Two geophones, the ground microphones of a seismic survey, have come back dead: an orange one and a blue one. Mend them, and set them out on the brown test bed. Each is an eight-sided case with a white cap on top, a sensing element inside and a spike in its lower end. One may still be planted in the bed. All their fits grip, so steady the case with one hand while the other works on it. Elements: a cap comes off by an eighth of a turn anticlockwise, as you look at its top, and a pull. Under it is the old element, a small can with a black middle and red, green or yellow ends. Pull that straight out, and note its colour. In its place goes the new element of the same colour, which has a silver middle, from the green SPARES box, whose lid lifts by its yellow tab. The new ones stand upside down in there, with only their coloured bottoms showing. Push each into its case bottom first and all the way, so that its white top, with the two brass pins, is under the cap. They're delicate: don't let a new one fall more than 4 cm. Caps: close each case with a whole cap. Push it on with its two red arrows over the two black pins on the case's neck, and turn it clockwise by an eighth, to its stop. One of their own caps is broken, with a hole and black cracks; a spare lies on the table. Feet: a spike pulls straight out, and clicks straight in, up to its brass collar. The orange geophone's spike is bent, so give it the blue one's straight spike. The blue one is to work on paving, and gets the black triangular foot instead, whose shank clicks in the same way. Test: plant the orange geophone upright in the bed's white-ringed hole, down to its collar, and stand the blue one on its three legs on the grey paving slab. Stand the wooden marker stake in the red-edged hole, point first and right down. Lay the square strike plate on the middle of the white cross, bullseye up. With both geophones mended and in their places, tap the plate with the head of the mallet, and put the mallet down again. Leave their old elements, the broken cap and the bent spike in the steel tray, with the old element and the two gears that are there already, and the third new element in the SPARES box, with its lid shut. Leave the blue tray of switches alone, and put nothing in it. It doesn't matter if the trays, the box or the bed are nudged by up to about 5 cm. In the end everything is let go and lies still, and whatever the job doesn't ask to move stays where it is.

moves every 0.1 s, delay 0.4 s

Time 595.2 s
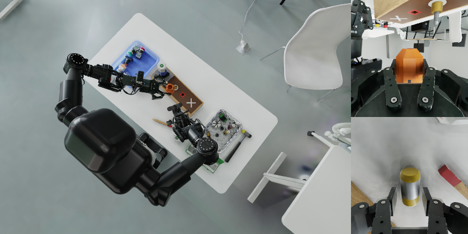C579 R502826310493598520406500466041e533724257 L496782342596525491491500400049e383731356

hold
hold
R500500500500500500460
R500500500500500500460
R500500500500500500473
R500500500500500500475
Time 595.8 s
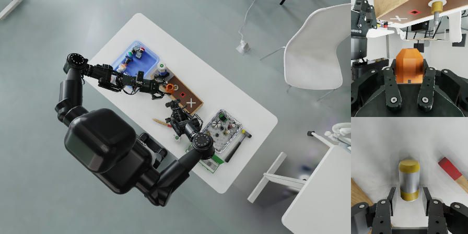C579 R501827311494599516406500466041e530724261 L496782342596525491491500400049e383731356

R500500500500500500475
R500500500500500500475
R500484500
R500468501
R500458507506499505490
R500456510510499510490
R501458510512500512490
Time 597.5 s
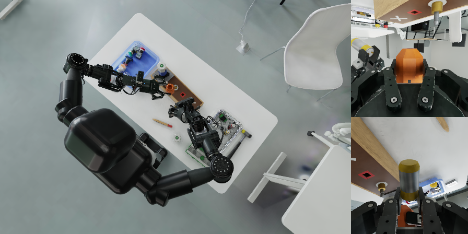C579 R497783323457572554411478459025e544709236 L496782342596525491491500400049e383731356

R498473511517502510490
R497476510517502509490
R498478511517503508490
R497479512517503507490
R496481513518502505490
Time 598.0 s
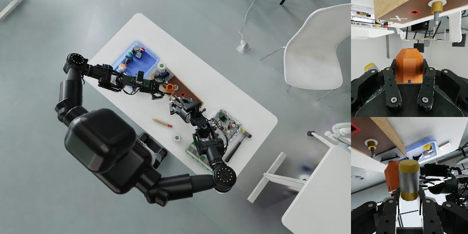C579 R495767329447543573415475453025e546713229 L496782342596525491491500400049e383731356

R495484514518503503490
R494486515518504502490
R494489515518504501490
R495491515518505500490
R496499510513504500490e489531505
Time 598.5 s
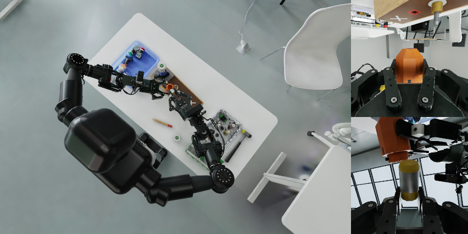C579 R495755337448511585415483450025e545722228 L496782342596525491491500400049e383731356

R496506505507501500490e490528500
R499509503504501501490
R498507503504501500490
R497506503504501500490
R498507504504501500490e488524498
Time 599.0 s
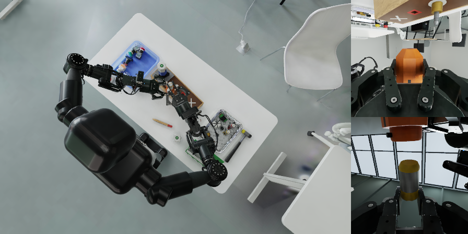C579 R493752343454489588412497453025e541734232 L496782342596525491491500400049e383731356

R498505502e489523494
R500504500
hold
hold
hold
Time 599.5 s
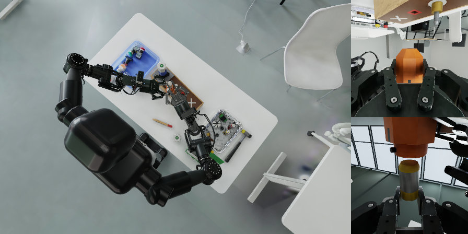C579 R493755345456483588411500455025e537742232 L496782342596525491491500400049e383731356

hold
R499501500501500500490
R500503500502500501490
R500506500
R500508500e490516494
R500507500e489517493
R501508500
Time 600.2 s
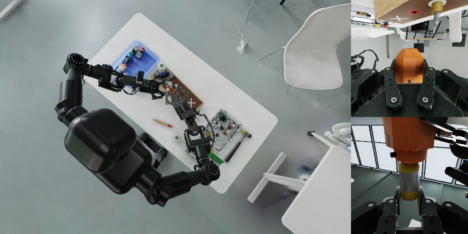C579 R492756344455482588411500455025e535746232 L496782342596525491491500400049e383731356

R500505500
R500503500
R500502500
hold
hold
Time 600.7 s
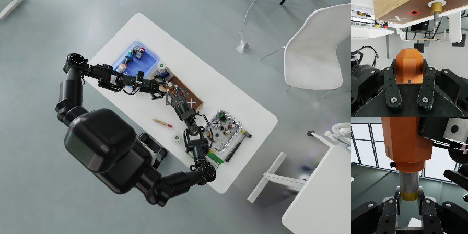C579 R492758344456481587411500455025e532750231 L495782342596525492491500400049e383731356

R501507500
R501512500
R500515500
R500509500e491512496
R500508500e490513495
R500508500
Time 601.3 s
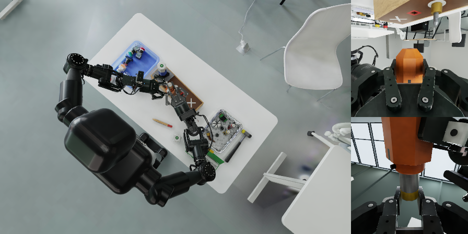C579 R492760344456481587411500455025e531751231 L495782342596525492491500400049e383731356

R500510500
R500508500
R500509500
R500507500e492508497
R500504500e494507497
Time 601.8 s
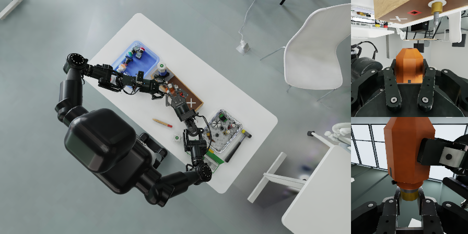C579 R492764344456481588411500455025e528755230 L495782342596525492491500400049e383731356

R501503500
R500503500
R500503500
R500503500
R500503500
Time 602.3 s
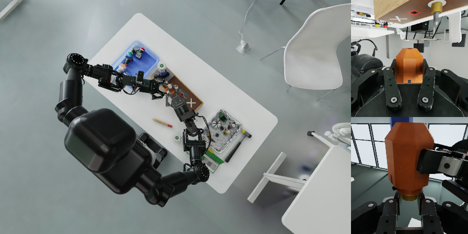C579 R492766344456480587411500455025e526758230 L495782342596525492491500400049e383731356

R500502500
R500502500
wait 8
R500502500499501500540
R500502500499501500540
R499501498500499500537
R501496499501500500517 L499503501
R502496501 L499503501
R500496501 L499503501
R500498500 L499502501
hold
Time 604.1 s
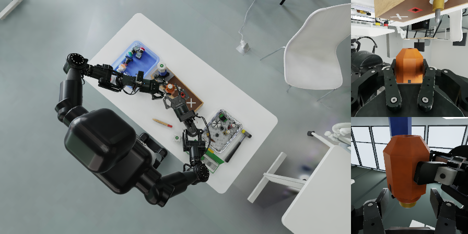C579 R492767344456482588411499455067e525758230 L496781341597524491491500400049e383731356

R506494487500499498500
R511490474499499496500
R515490468498499495500
R510495480498499497500
R506491480496497492500
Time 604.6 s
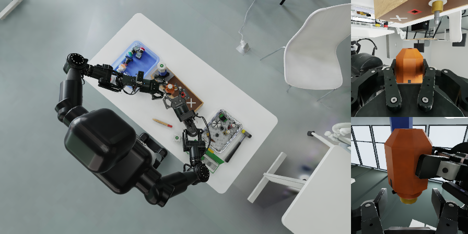C579 R493765343455482588411500455068e527756227 L496781341597525491491500400049e383731356

R502484473493495485500
R505485471493494482500
R506491472494492483500
R505500474494490484500
R505506477494489484500
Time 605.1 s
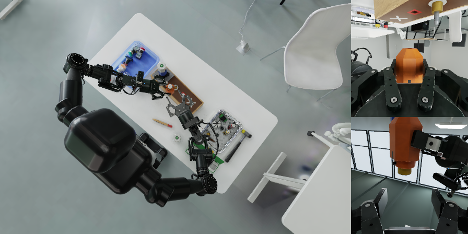C579 R496760330449494586414509450068e535747216 L496782341596525491491500400049e383731356

R504512478494489485500
R505515479493489486500e509472503
R505518480493488486500e509472507
R506518482494487486500
R505515486495490489500
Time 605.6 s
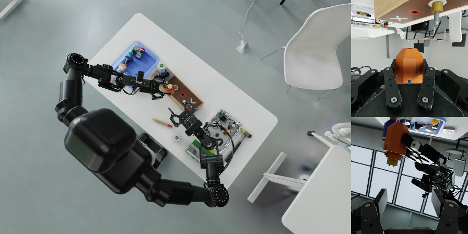C579 R498760317436519575430526434068e543731210 L495782341596525491491500400049e383731356

R504511491497493492500
R503510492497493493500
R503511491497493493500e502474516
R503514489496490490500
R503520485494487488500
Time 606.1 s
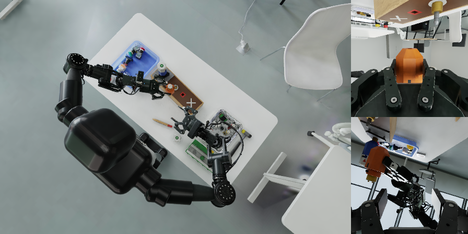C579 R499769308430540559450530419068e546718215 L495782342596525491491500400049e383731356

R503522484494486487500
R503522484494486487500
R503523483494486487500
R503524484494485487500
R502524483493485487500
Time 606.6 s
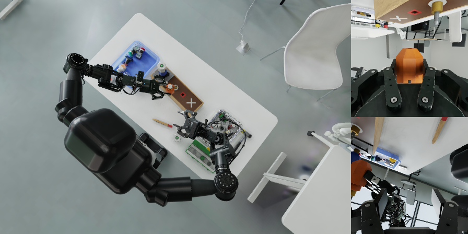C579 R500779300429557541471529409068e546705226 L495782342596525491491500400049e383731356

R503525483493485487500
R503524483494486488500
R503525482494486488500
R500514490496492493500e489492522
R499512491496493494500e486490524
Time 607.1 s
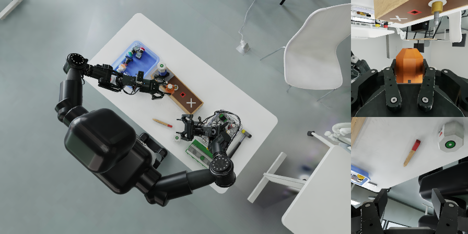C579 R502791291437576515501521402068e542698239 L495782342596525491491500400049e383731356

R502515489496491492500
R501515489496491493500
R500509493497495496500e488495518
R500507494498496496500e485493519
R502508494498495495500
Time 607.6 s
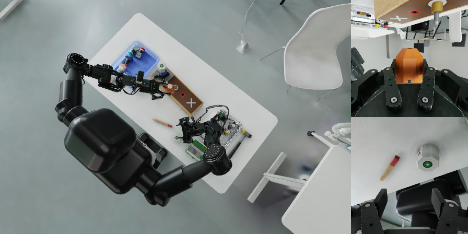C579 R504801284449586497523511403068e537695250 L495782342596525491491500400049e383731356

R501508494497495496500
R501507495498496497500
R501507494498496497500e487497515
R500507494498497497500e485496517
R501506494498496496500
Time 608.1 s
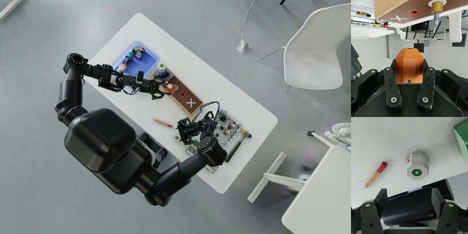C579 R504805282455589491530506405068e532694257 L495782342596525491491500400049e383731356

R500504496498497497500
R500502498
hold
hold
hold
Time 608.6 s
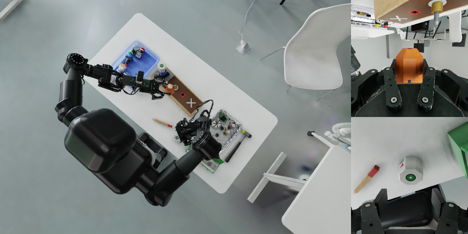C579 R504808279461591486536501407068e528694262 L495782342596525491491500400049e383731356

hold
R498513498
R496523498500501500500
R494525496500502501500
R496520496
R497516497
R497513498
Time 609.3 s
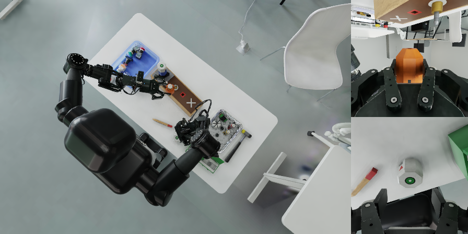C579 R504812279461591486536501407068e528696263 L495782342596525491491500400049e383731356

R497511499e496508506
R498509499e496506505
R498508499
R497507499
R498508498
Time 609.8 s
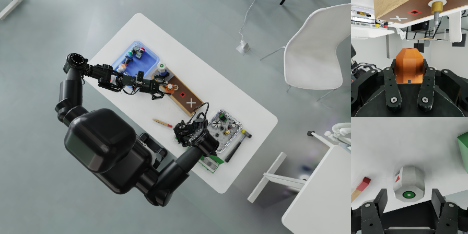C579 R502820278461591487534501406068e528704264 L495782342596525491491500400049e383731356

R498506499
R499503499
hold
hold
hold
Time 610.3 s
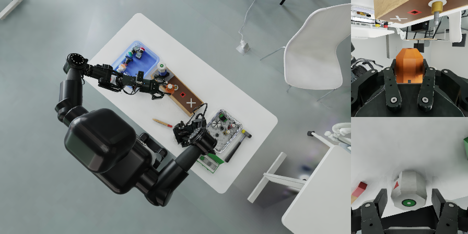C579 R502823278461591486534501406068e527706266 L495782342596525491491500400049e383731356

R500501500500500500460
R500501500500500500460
R500500500500500500460
R500500500500500500460
R500500500500500500460
R500500500500500500460
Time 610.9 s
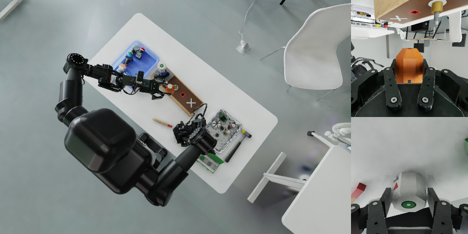C579 R502823278460591487534501406049e527707266 L495782342596525491491500400049e383731356

R499485500
R498470500500502500490
R489473506500510499490
R480483509500516499490
R475493508500518501490
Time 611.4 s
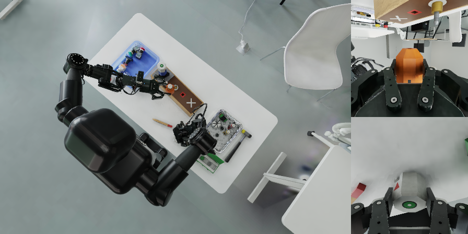C579 R501822278460591486535501406049e527705266 L495782342596525491491500400049e383731356

R476498508501518501490
R475501507500518500490
R475501506500518501490
R483500503500510501490e507505495
R491507500500504501490e508511495
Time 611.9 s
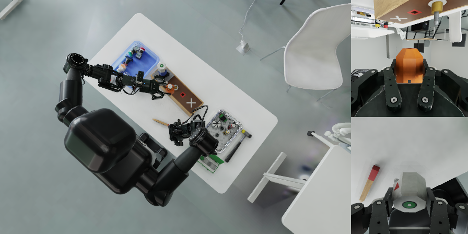C579 R492815282459591498508501400049e527697264 L495782342596525491491500400049e383731356

R495512502500504501490
R496512501500504500490
R495509501
R495508501500502501490
R496507502e506512496
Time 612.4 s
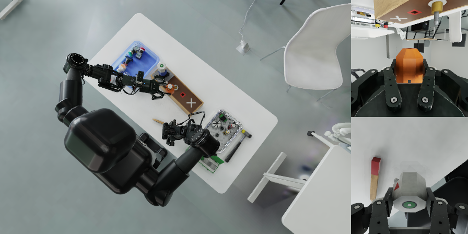C579 R486818284459591505490501401049e528700264 L495782342596525491491500400049e383731356

R497507501500502500490e507512495
R497507501
R497506501500502501490
R498503501
hold
